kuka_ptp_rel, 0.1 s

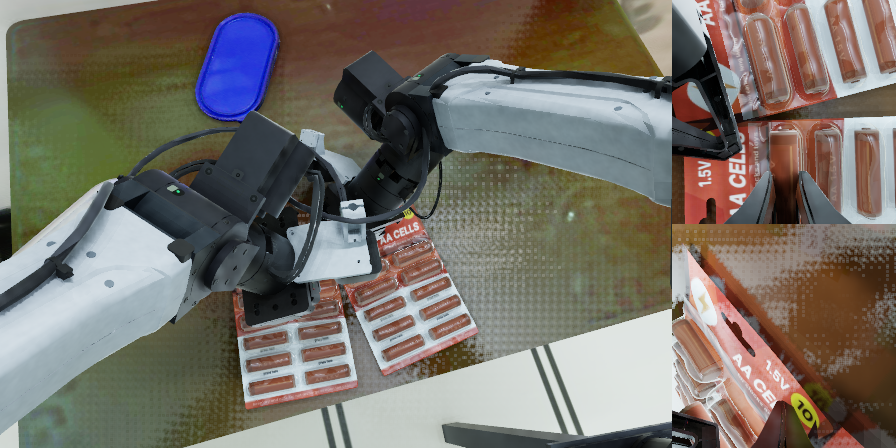R joints 32 129 88 -50 -46 0, 281 9 13, -39 60 -70, 36 -60 -71, 0. L joints -40 101 62 -34 20 45, 243 31 42, -1 -43 -90, -100 -3 3, 13. Camera 118 51 547, 34 -11 -93, -15 -99 6

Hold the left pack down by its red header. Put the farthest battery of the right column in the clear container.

L: PTP_REL {A1 1.51, A2 -0.13, A3 1.79, A4 -3.33, A5 -0.27, A6 3.29}
L: GRIP(7.7)
